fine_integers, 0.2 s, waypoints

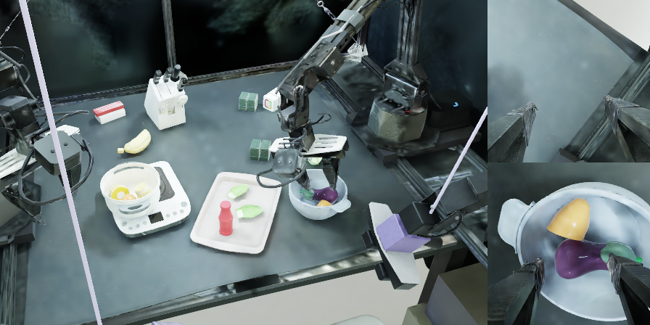R -171 -185 65, -23 -24 -94, 66 68 -33, 46. L -227 308 199, -21 -14 -97, -58 81 1, 48. Camera -857 203 744, 74 -24 -62, -31 -95 0
-17060,-18453,6495,-11184,-27611,4676,4552,-22701,30805,19861,8889,-27529,931,4803

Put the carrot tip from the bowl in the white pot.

-17710,-17791,6629,-10715,-27341,5548,4534,-22762,30770,19825,8814,-27503,951,4762
